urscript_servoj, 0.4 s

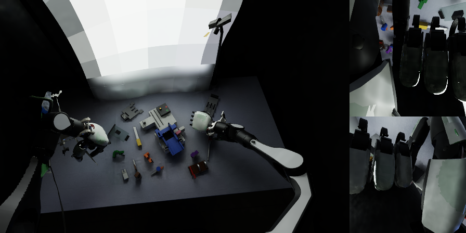R joints -43 -78 96 -48 33 -57, 544 -193 12, -12 11 -99, -52 -85 -3, 7, tips 51 88 62, 56 59 68, 21 75 0, 32 74 -16, 44 72 -32. L joints -9 -54 84 166 -86 -71, 375 334 196, -75 18 -64, 43 -60 -67, 33, tips 37 -102 68, 39 -47 75, 15 -76 5, 30 -74 -7, 46 -73 -20. Camera 135 9 953, 45 -5 -89, -11 -99 0
servoj([-0.7471, -1.3529, 1.6740, -0.8319, 0.5725, -0.9971]) # right
rq_move(237) # right
set_thumb([0.051, 0.088, 0.062]) # right
set_index([0.056, 0.059, 0.068]) # right
set_middle([0.021, 0.075, 0.000]) # right
set_ring([0.032, 0.074, -0.016]) # right
set_little([0.044, 0.072, -0.032]) # right
servoj([-0.1621, -0.9376, 1.4704, 2.8933, -1.4940, -1.2312]) # left
rq_move(168) # left
set_thumb([0.037, -0.102, 0.068]) # left
set_index([0.039, -0.047, 0.075]) # left
set_middle([0.015, -0.076, 0.005]) # left
set_ring([0.030, -0.074, -0.007]) # left
set_little([0.046, -0.073, -0.020]) # left

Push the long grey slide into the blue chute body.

servoj([-0.7088, -1.3497, 1.4991, -0.2300, 0.3457, -1.5026]) # right
rq_move(255) # right
rq_move(153) # left
set_index([0.039, -0.048, 0.075]) # left
